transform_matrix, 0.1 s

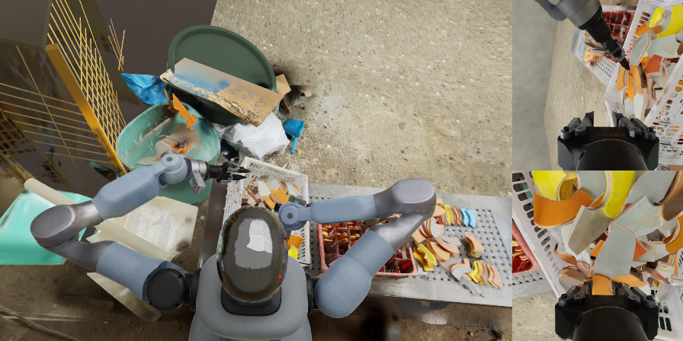R 392 -119 299, 51 2 -86, 21 97 14, 33. L 451 36 458, 29 -80 -53, -27 46 -84, 33. Camera -152 0 1447, 53 0 -85, 3 -100 2
right matrix: -0.834 0.210 0.510 0.392 0.254 0.967 0.016 -0.119 -0.490 0.143 -0.860 0.299; gripper: 0.033
left matrix: -0.920 -0.270 0.285 0.451 -0.384 0.465 -0.798 0.036 0.083 -0.844 -0.531 0.458; gripper: 0.033

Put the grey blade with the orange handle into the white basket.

right matrix: -0.834 0.208 0.511 0.392 0.255 0.967 0.022 -0.110 -0.489 0.149 -0.859 0.297; gripper: 0.000
left matrix: -0.938 -0.225 0.265 0.452 -0.345 0.495 -0.798 0.024 0.049 -0.839 -0.542 0.458; gripper: 0.032
